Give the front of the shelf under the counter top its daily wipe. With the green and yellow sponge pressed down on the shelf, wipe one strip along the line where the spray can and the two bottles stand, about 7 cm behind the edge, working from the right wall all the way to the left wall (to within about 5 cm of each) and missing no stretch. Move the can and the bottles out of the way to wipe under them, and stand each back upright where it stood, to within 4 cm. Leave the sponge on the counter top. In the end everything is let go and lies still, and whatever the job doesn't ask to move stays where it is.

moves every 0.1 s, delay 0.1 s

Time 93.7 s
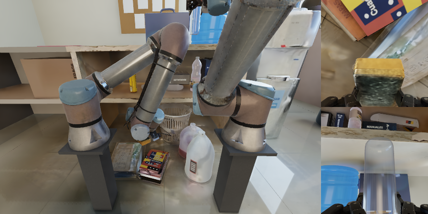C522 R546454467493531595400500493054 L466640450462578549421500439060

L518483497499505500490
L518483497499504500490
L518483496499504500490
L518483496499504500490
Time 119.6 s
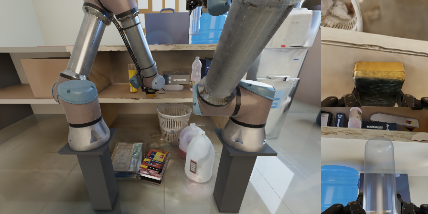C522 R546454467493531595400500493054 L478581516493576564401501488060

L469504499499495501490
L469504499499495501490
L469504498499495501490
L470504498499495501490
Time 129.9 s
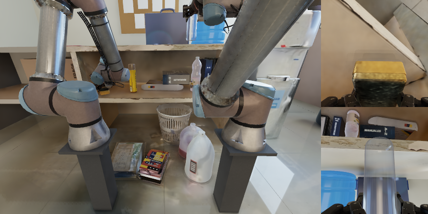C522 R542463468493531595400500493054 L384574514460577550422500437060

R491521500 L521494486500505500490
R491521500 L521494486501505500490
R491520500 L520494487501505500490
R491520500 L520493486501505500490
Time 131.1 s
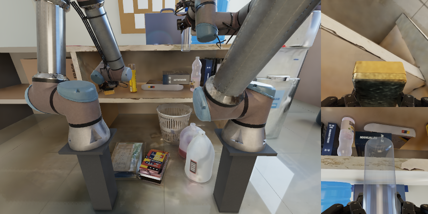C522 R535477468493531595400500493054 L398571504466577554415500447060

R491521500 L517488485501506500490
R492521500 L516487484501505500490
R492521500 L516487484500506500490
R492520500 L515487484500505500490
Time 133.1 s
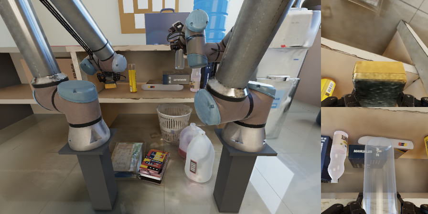C522 R528501468493531595400500493054 L412554485478577560406500466060

R496521499 L507482484500505500490
R496522499 L507482484500505500490
R496522500 L508482483500505500490
R497522500 L508481483500505500490
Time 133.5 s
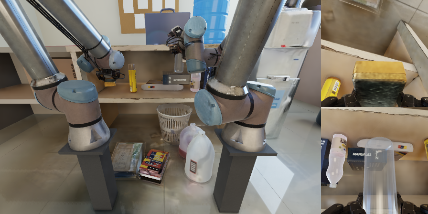C522 R527506468493531595400500493054 L413550482481577561405500470060

R497522500 L508481483500505500490
R497522500 L507481483500505500490
R497522499 L507482484500505500490
R496522499 L507482485500505500490
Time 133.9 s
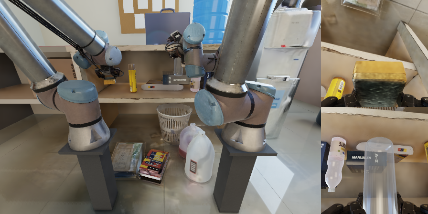C522 R526511468493531595400500493054 L415546478483577562403500474060

R496522499 L507481485500505500490
R496522499 L507480486501505500490
R497522500 L507479486501504499490
R497522500 L507478487501504499490
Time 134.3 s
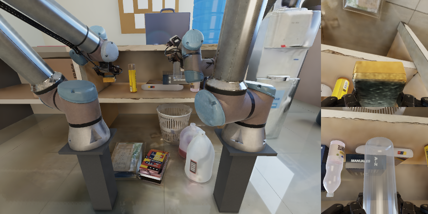C522 R525516468493531595400500493054 L417542474485577562402499478060

R497522500 L507478487501504499490
R497522500 L507478487500504500490
R497521499 L507478487500504500490
R496521499 L506477489500504500490
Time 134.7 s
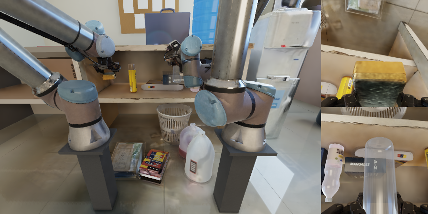C522 R524521468493531595400500493054 L418537471488577563402500481060

R496521499 L506476490501504500490
R496521499 L505476491501504500490
R497522499 L505475492501504500490
R497522500 L505475492501504500490
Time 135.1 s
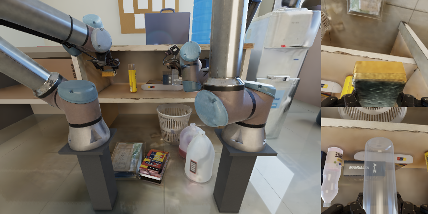C522 R523527468493531595400500493054 L420531468490577563401500485060

R497522500 L505475492500504499490
R497522500 L505475492500504499490
R497521499 L505475492500504499490
R497521499 L505475493501503500490
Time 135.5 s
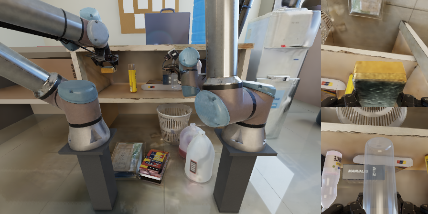C522 R523532468493531595400500493054 L421526466492577563401500488060

R496521499 L505474495501503500490
R496522500 L504474496
R496522500 L503474497501502500490
R496522500 L503473497500502500490
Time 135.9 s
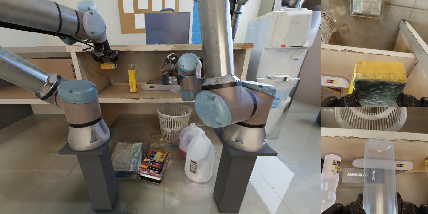C522 R522537468493531595400500493054 L422520465494577564400500491060

R496521500 L503473497500503500490
R496521500 L503473497
R497521501 L504474497
R497520502 L503474498501503499490
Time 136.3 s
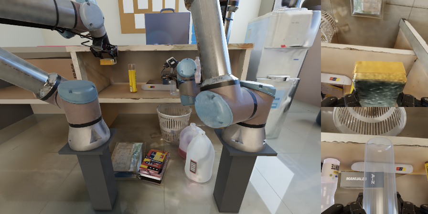C522 R521542468493531595400500493054 L423514464495577564400499493060

R496520504 L503474498
R496520506 L503474499
R496518509500499500490 L502473499501502499490
R496517511500498500490 L502473499
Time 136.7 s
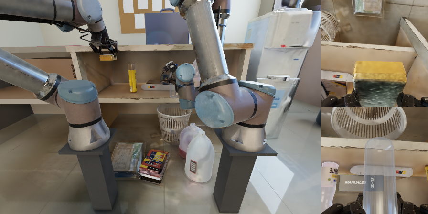C522 R520546469493531595400500493054 L424509464496577564400500495060

R496515513 L502473499500502500490
R497512516500497500490 L502473499
R497508518500496500490 L502473499500502500490
R497506520500496500490 L503474500
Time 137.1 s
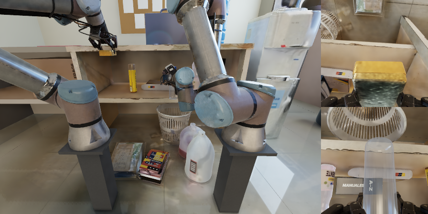C522 R519551472491531595400500491054 L425503464498577564400500496060

R497504521500496500490 L503474500500503500490
R497504521500496500490 L503474500
R497504521500496500490 L502474500
R497503521500495500490 L502474501501502500490
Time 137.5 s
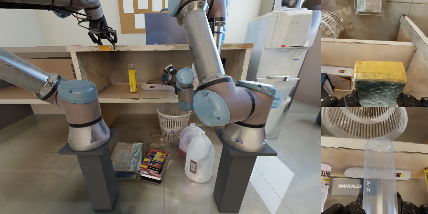C522 R518552477488531594401500488054 L425497464499577564400500498060

R498503521500495500490 L502474502
R498502521500495500490 L502474502501502500490
R498502522500496500490 L502476506
R498501522500496500490 L502477509500502500490
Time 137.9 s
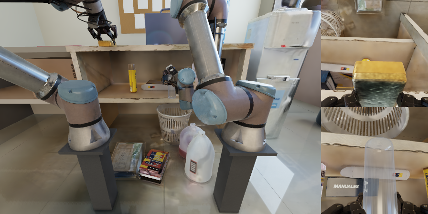C522 R518552482484531594401500484054 L426491465500577564400500500060

R498501522500496500490 L502479512
R498501522500496499490 L501483516
R498502522500495499490 L501487519
R498502522500495500490 L501490522
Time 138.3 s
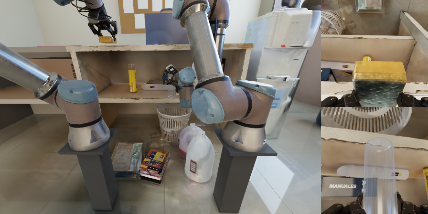C522 R517552487481531593402500480054 L427486467500577564400499501060

R498502521500495500490 L501493523501501499490
R498501521500496500490 L500495524
R497501521500496500490 L500496524
R497501521500496500490 L500497524
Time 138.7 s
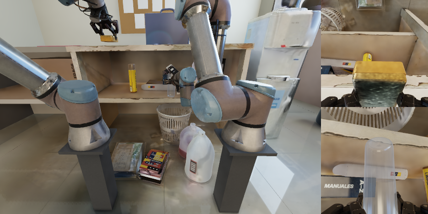C522 R517553492478531592403500477054 L427485473501577564400500502060

R497502522500496500490 L500498524
R498502522500496500490 L500498524
R498502522500495500490 L500498525
R498502522500495500490 L500499525
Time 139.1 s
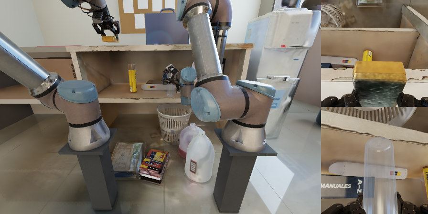C522 R516553497475531592404500473054 L427485479501577564400500502060

R498501521500495500490 L500499524
R498501521500496500490 L500499524
R498501521500496500490 L500498524
R498501522500496500490 L500498524
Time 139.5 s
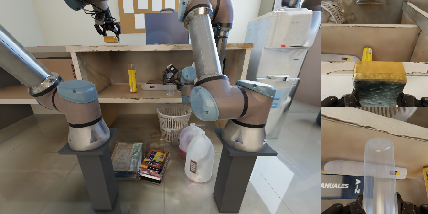C522 R515553502471531591405500470054 L427485485501577564400500502060

R498502522500496500490 L500498524
R498502522500496500490 L500498524
R498502521500496500490 L500498523
R498502519500496500490 L500498522
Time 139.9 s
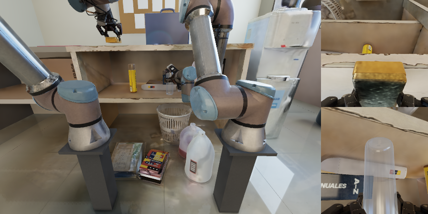C522 R515553507468531590406500466054 L427486490502577564400500502060

R498501518500496500490 L500498520
R498501516500496500490 L500498518
R499501512 L500498514
R499501511 L500498513
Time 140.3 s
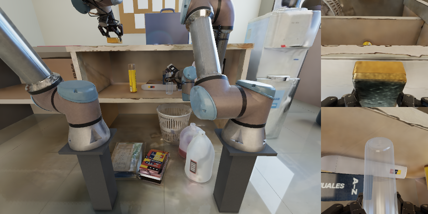C522 R514553512465530589407500463054 L428486495502577564400500502060

R499501510 L499498512
R499501510499498500490 L499498511
R499501510 L499497510
R499501508 L500497508
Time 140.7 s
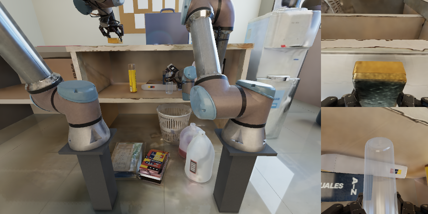C522 R514553514464530588407500462054 L428486498502577564400500502060

R500502507 L500499507
R500503505 L500500506
R500504505500499500490 L500501506
R500505504 L500501505
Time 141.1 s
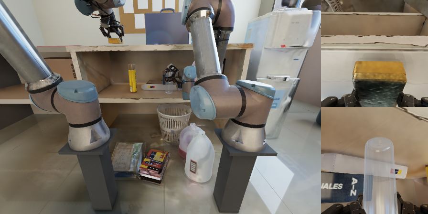C522 R514554516463531587408500461054 L428486500502577564400500502060

R500505504 L500501504
R500505503 L499501504
R500504503 L499501503
R500504502 L499501502
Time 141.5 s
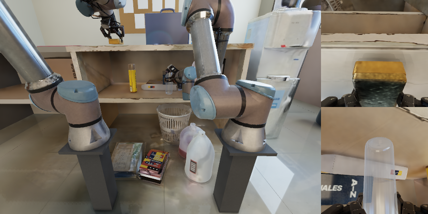C522 R514555517462531587408500460054 L428487502502577564400500502060

R500503501 L499502501
R500503501 L500502500
R500503500 L500503500
R500503500 L500503499
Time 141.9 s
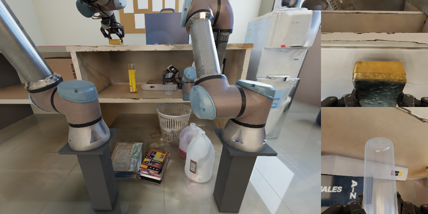C522 R514556517462531587408500460054 L428488502502577564400500502060

R500503500 L500503499
R500503500 L499503499
R500503500 L499503499
R500504500 L500503499
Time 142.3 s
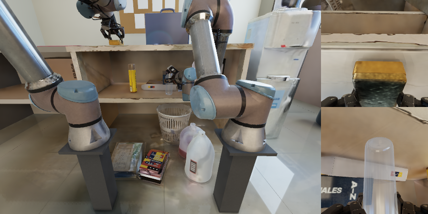C522 R514556517462531587408500460054 L428489502502577564400500502060

R500504501 L500503499
R500503501500499500535 L500502499500500500528
R500502501500499500535 L500502499500500500528
R500502500500499500535 L500501499500500500528
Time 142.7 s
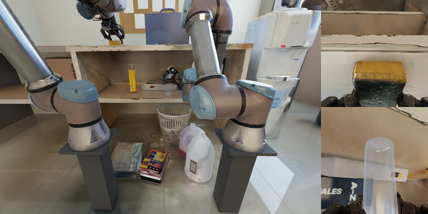C522 R514557517462531587408500460054 L428490502502577564400500502060

R500502500500500500535 L500500499500500500528
R500502500500500500527 L500499500500500500522
R500501500500500500512 L500499500500500500507
hold
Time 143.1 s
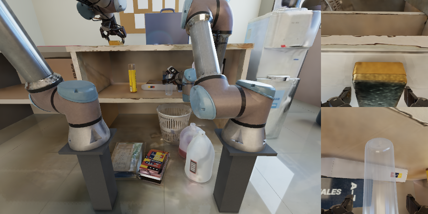C522 R514557517462531587408500460088 L428490502502577564400500502088

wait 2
R502500497 L499494496
R503499493 L499490492
R505499490 L499486488
R506499487 L500483485
R506498486 L500482484
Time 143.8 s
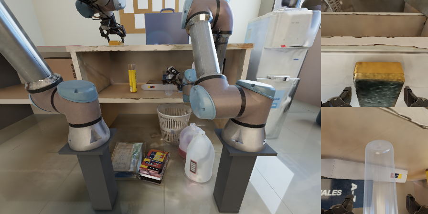C522 R514558516462531587408500460088 L428488500502577564400500503087

R506498486 L500482484
R506498486 L500484482
R506498485 L500486480501500500500
R506498485 L500489479
